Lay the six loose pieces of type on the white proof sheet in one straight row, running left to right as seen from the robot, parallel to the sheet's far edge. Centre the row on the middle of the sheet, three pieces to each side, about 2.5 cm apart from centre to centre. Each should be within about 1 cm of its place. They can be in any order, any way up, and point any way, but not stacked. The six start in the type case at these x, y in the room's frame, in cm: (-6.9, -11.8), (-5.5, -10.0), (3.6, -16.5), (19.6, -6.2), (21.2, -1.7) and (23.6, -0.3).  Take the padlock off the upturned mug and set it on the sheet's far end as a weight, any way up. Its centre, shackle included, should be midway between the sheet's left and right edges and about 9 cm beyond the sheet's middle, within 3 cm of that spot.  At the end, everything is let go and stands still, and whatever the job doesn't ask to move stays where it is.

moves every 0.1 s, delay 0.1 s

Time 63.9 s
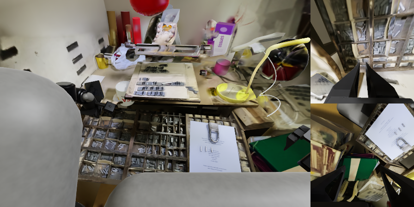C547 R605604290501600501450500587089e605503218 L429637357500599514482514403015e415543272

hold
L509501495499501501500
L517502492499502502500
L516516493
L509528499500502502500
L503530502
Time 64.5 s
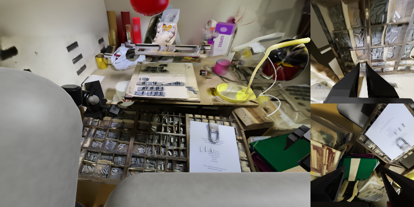C547 R605604290501600501450500587089e605503218 L434640355499599514479513403015e415545272

L503529500
L502515501
L502504502
L501499503
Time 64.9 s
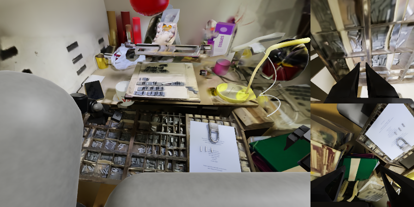C547 R605604290501600501450500587089e605503218 L434649354498599513480512403015e417550274

L500499503
hold
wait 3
L500506501
L500513502
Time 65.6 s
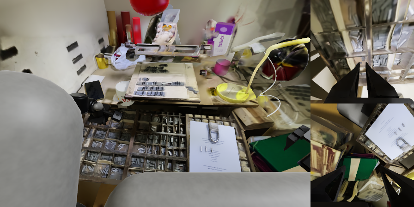C547 R605604290501600501450500587089e605503218 L434649355498599514479513403015e417551275

L501516501
L502516498
L502509499
L501503499
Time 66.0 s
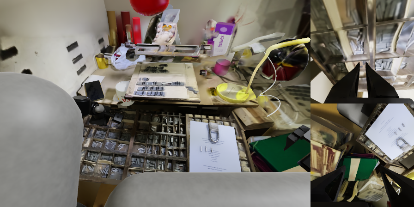C547 R605604290501600501450500587089e605503218 L434654356498599514479513403015e419554276

hold
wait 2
L500505499
L500509499
L501508499500500499495
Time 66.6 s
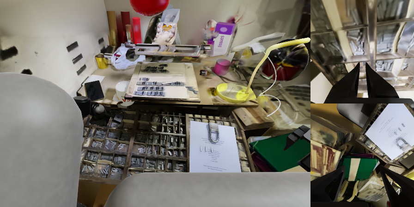C547 R605604290501600501450500587089e605503218 L434655357498599514479513403015e419555276

L502505499500500499495
L500502500500499500488
L500501499500499500490
hold
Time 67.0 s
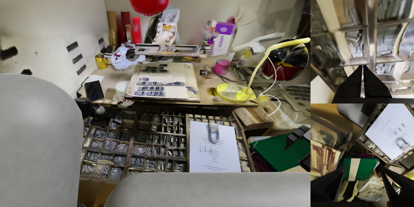C547 R605604290501600501450500587089e605503218 L434656356498599514479514403003e419556276

L499501499
L499502499
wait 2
L500493497
L500486496
L500473496
L499464496
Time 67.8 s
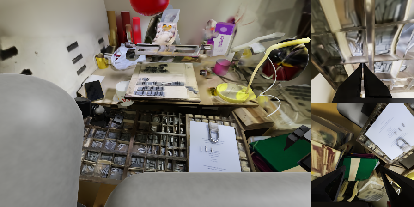C547 R605604290501600501450500587089e605503218 L435653355499599514480514403003e418553275

L510460489500505501498
L520464478500510502498
L538482466499516503498
L547495464500519504498
